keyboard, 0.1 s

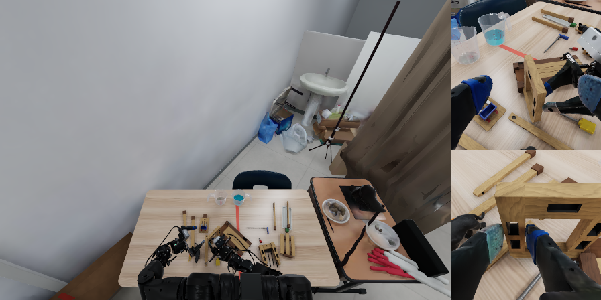R -79 1142 398, -69 35 63, 68 1 73, 20. L -130 1035 393, 82 21 53, 55 -1 -84, 81. Camera 1221, 0 71 71, 100 -1 0

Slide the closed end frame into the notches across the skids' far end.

R> x20 L> x1
